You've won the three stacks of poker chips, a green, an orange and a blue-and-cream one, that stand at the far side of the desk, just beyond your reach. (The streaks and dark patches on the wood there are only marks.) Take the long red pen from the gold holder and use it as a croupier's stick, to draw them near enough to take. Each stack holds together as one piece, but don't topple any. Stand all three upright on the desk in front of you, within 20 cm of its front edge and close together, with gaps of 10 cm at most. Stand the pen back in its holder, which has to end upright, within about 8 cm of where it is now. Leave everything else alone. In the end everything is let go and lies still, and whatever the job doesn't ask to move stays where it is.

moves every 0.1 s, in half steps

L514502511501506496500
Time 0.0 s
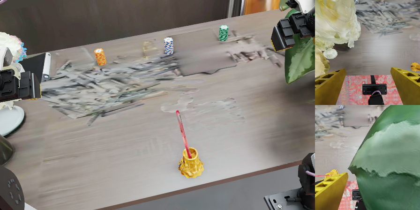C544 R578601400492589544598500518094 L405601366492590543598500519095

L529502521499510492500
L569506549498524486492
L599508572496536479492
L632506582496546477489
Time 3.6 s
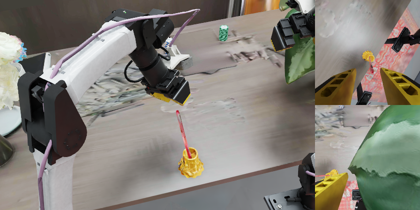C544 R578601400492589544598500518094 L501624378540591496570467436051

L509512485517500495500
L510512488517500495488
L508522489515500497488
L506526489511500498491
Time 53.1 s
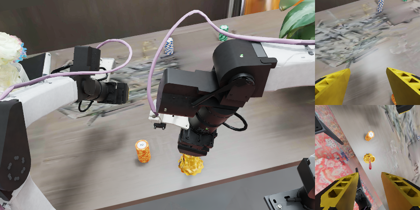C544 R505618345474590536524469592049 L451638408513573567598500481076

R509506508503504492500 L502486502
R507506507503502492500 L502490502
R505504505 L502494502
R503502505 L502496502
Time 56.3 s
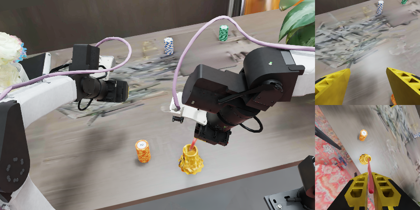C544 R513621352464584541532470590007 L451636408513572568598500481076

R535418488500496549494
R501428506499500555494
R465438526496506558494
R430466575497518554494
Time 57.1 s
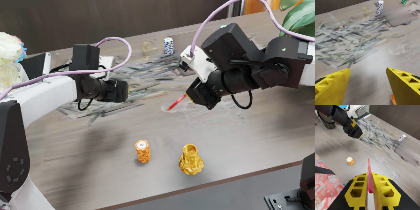C544 R508612379446563556564488576007 L451636408513572568598500481076

R484492662515528543495
R507492660519526540494
R517492655522524538495
R528486655524520535495
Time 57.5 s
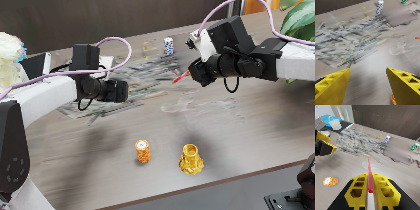C544 R514616407453554570581495559007 L451636408513572568598500481076

R534480654529518533495
R532474654531514532495
R532472652533510530495
R528468653536504529495
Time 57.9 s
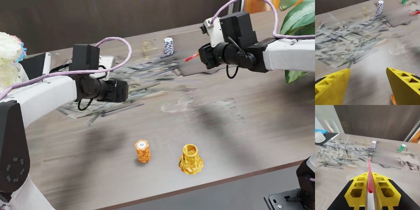C544 R524621433460545580590500544007 L451636408513572568598500481076

R521454656540500527495
R511440660546496528495
R503440659548492525495
R489456654547488522495
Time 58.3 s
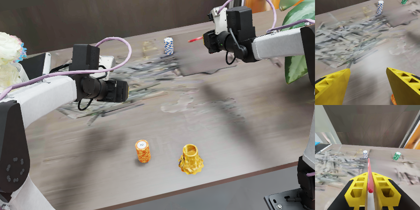C544 R530623460461531587592503540007 L451636408513572568598500481076

R482474649544484518494
R468492637542480515494
R458504623542476515494
R455520606542474513494
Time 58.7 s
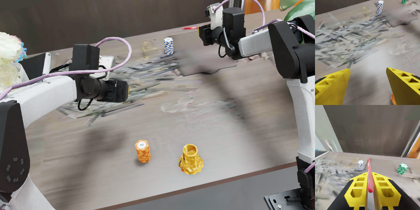C544 R528629484455517588589504544007 L451636408513572568598500481076

R455532594543474512494
R464552577537478509494
R472566566533480508494
R485572540520486503494
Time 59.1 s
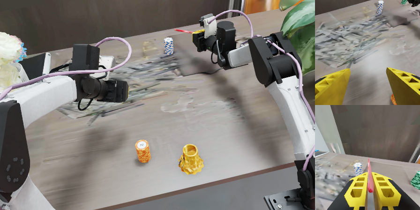C544 R523644499448505586586502551007 L451636408513572568598500481076

R494572521510492502494
R497548504504494499494
R496520499506496501494
R494494497510496502494
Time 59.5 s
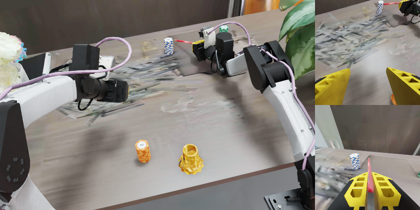C544 R523656500448509585585504552007 L451636408513572568598500481076

R494486497512494502494
R494486497512494502494
R494488497510496502494
R494488497510496502494
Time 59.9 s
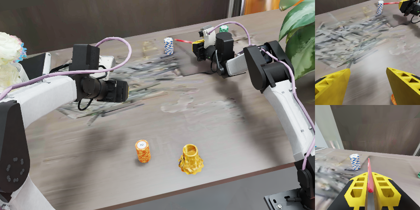C544 R523655500448508585585503552007 L451636408513572568598500481076

R494490497510494502494
R494492497508496501494
R496496497506496501494
hold
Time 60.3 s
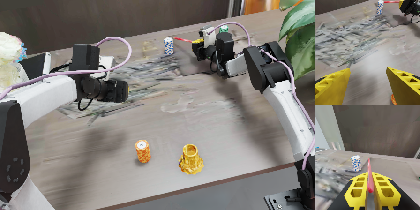C544 R523654500446504584584502554007 L451636408513572568598500481076

hold
hold
hold
R502504502
hold
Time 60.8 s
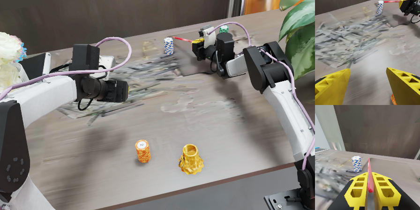C544 R522654500446504584584502554007 L451636408513572568598500481076

hold
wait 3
R493508495498494500494
R486516487496488499494
R479530480494480499494
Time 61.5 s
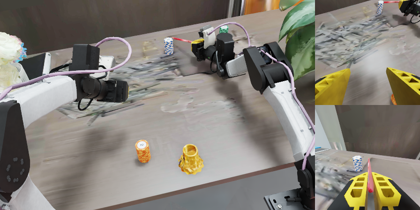C544 R522654499444504582583502556007 L451636408513572568598500481076

R474542475492476499494
R472538473492476499494
R470528472494476499494
R463512467496472499494
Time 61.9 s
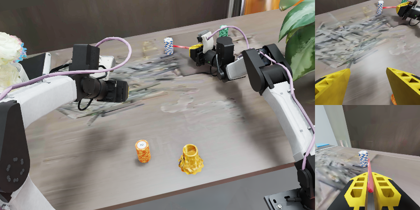C544 R519659497436506576577503564007 L451636408513572568598500481076

R456504462498468500494
R444506450496460499494
R431506439496454501494
R425506430496448501494
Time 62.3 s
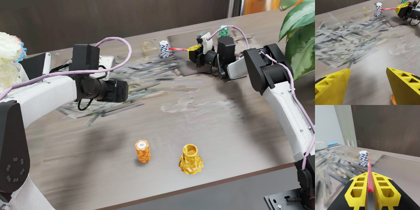C544 R515659493426506567567503574007 L451636408513572568598500481076

R422506423496446501494
R423506419494446501495
R425506418494446501495
R431506417494446501495
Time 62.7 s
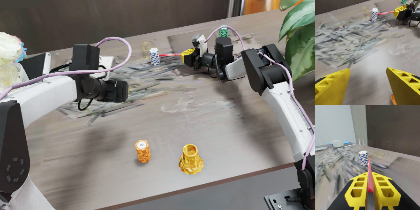C544 R507659484413505550550504587007 L451636408513572568598500481076

R440506416494446501495
R446506415492448501495
R450506414492448501495
R454506413492448501495
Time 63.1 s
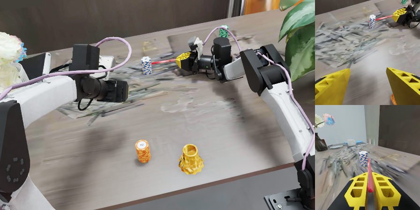C544 R502658475405504531531505595007 L451636408513572568598500481076

R457506411490448500495
R462508416490452500495
R467508423490456500495
R474508443490468498494
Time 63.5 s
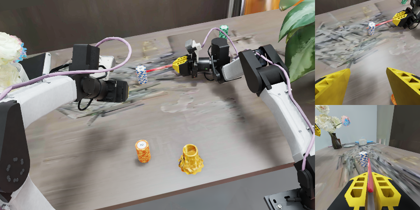C544 R498658466401503512513506599007 L451636408513572568598500481076

R478508462490480498494
R484494489494496499495 L500500502
R486476510500508500495 L502498502502500500500
R491438537508526503494 L507502516504502499500
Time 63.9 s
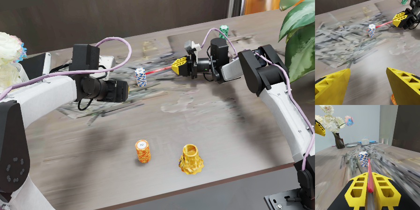C544 R498658465401504511511506599007 L451636408513572568598500481076

R498400560515542505494 L511504528
R515390590515562507495 L525524555502504498500
R532380609515576507494 L535538577500506500500
R554390619513586508494 L545544601500506500500
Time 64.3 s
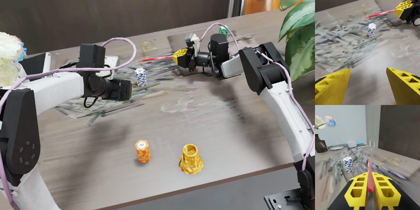C544 R500652478407503538538502593007 L453642416513574566598500481076

R574408623509592508494 L549544612498506500500
R593424616507594507494 L546534618500506500500
R605426608505594509494 L542530617500504500500
R617424596505594509494 L536532606
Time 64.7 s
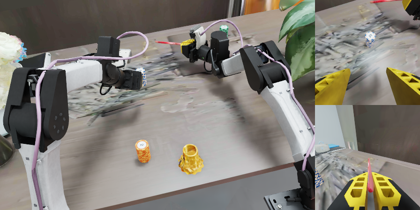C544 R511650494432502573573500568007 L460648436514574566598500479076

R631420586507594509494 L532536595
R642418572507596509494 L526538570
R648414558508596512494 L520534548496502501500
R651412541508594512494 L515528529
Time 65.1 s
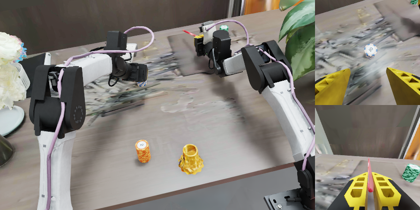C544 R530650505470503595595499530007 L463652449515573567598500479076

R652410525510594512494 L516522523498502500500
R653410508510592512494 L513518517
R653410494512592512494 L511516508
R639416484510584512494 L510514502
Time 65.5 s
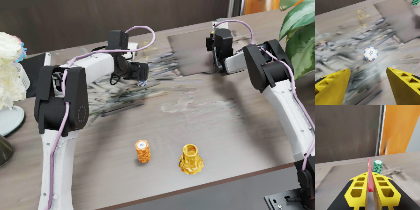C544 R550649508512502599599499488007 L463653451515573567598500479076

R624422475510576510494 L510512502
R587458479505554507494 L510512502
R556494483499536504494 L510512502
R526520490495516503494 L509514497
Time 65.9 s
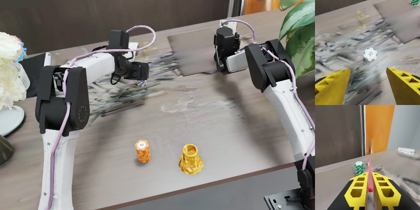C544 R563648506537502593593499463007 L464654452515573567598500479076

R507546497491504503494 L507512497
R500556498489500502494 L502506498
R500562498490500500494
R500542498492500501494
